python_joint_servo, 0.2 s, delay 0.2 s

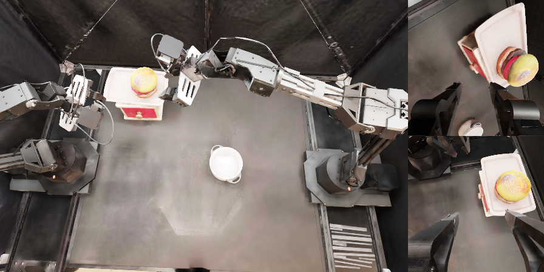R joints -17 15 -19 8 44 -12, 161 107 318, 12 75 -64, 99 -15 1, 58. L joints 35 -51 50 9 62 62, 149 318 211, 37 -36 -86, 78 -38 49, 39. Camera -199 -5 871, 37 0 -93, 4 -100 2
right.servo_j([-0.291, 0.258, -0.338, 0.133, 0.775, -0.210])
right.gripper.move(0.058)
left.servo_j([0.611, -0.893, 0.869, 0.163, 1.084, 1.089])
left.gripper.move(0.039)

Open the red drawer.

right.gripper.move(0.059)
left.servo_j([0.443, -0.681, 0.887, 0.334, 1.031, 1.139])
